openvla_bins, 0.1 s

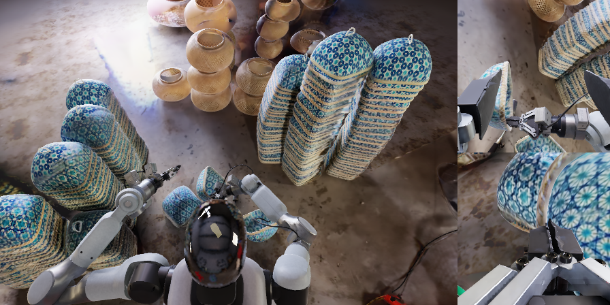R -114 258 1452, -78 32 54, 15 -74 65, 2. L -253 77 1160, 37 -33 87, 80 -37 -48, 71. Camera 1604, 0 -55 -83

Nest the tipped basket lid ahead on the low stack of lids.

130 120 109 129 108 147 0 130 128 130 128 128 128 195
